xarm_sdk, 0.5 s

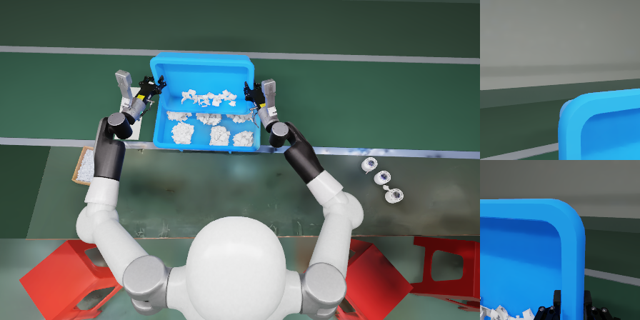R 724 -28 285, 91 40 -13, 39 -92 -10, 25. L 732 336 297, 92 -33 -19, -32 -94 8, 24. Camera 75 -13 1246, 33 1 -94, 4 -100 0
right.set_servo_cartesian([724.3, -27.7, 284.7, -142.9, -80.3, -13.7])
right.set_gripper_position(304)
left.set_servo_cartesian([731.7, 336.2, 296.6, 156.4, -77.9, 4.5])
left.set_gripper_position(300)

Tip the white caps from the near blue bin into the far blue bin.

right.set_servo_cartesian([695.4, -26.4, 282.3, 13.6, -76.5, -169.5])
right.set_gripper_position(0)
left.set_servo_cartesian([698.4, 336.5, 290.5, -13.7, -79.4, 174.4])
left.set_gripper_position(0)
